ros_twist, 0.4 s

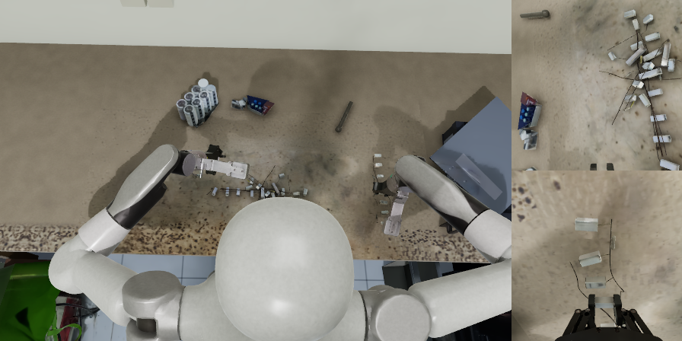R 370 -362 71, 13 -2 -99, 18 98 0, 23. L 449 146 126, 39 -37 -85, -88 12 -46, 12. Camera -10 37 1220, 36 0 -93, 2 -100 1

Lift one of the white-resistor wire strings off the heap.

right_twist: {linear: {x: -0.005, y: -0.047, z: -0.090}, angular: {x: 0.00, y: -0.01, z: 0.10}}
right_gripper: {position: 0.000}
left_twist: {linear: {x: -0.069, y: -0.111, z: -0.086}, angular: {x: 0.58, y: 0.00, z: -0.70}}
left_gripper: {position: 0.012}
